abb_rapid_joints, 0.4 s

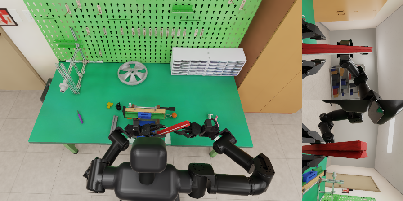R joints -47 -92 76 -126 -75 -30 53, 303 -153 416, 1 100 9, 100 -2 7, 25. L joints -2 20 -25 -128 27 22 -51, 309 -91 359, -3 -99 15, -100 2 -7, 48. Camera -151 -29 1428, 54 2 -84, 4 -100 0
T_ROB_R: MoveAbsJ [-47.2,-92.2,76.3,-126.3,-75.1,-30.1,52.7], vmax, fine, tool0;
T_ROB_R: g_MoveTo 24.6;
T_ROB_L: MoveAbsJ [-2.1,20.4,-25.2,-128.4,27.2,22.4,-51.5], vmax, fine, tool0;
T_ROB_L: g_MoveTo 47.9;

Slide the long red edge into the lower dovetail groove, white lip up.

T_ROB_R: g_MoveTo 11.1;
T_ROB_L: MoveAbsJ [-2.4,20.3,-25.5,-128.4,27.2,22.8,-51.3], vmax, fine, tool0;
T_ROB_L: g_MoveTo 11.0;
